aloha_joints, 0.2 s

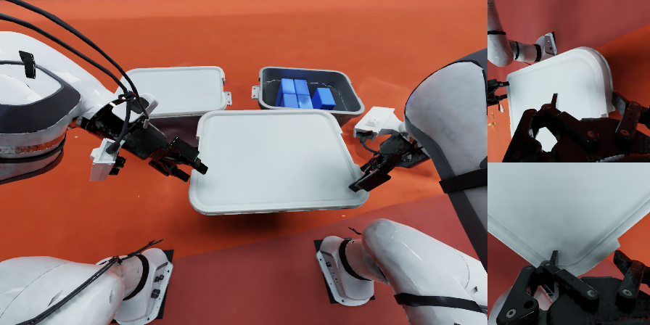R joints -35 -72 28 -157 28 80 113, 210 -330 319, -9 8 -99, 65 -75 -12, 88. L joints -13 -42 -3 -153 -47 98 8, 230 132 348, -30 -64 -71, 10 72 -69, 88. Camera 67 22 694, 50 -5 -86, -6 -100 2
[-0.222, -0.733, -0.048, -2.674, -0.817, 1.703, 0.146, 1.00, -0.603, -1.262, 0.481, -2.735, 0.494, 1.394, 1.977, 1.00]

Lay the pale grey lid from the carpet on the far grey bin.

[-0.241, -0.654, -0.102, -2.528, -0.869, 1.698, 0.099, 1.00, -0.650, -1.162, 0.419, -2.606, 0.446, 1.342, 1.962, 1.00]
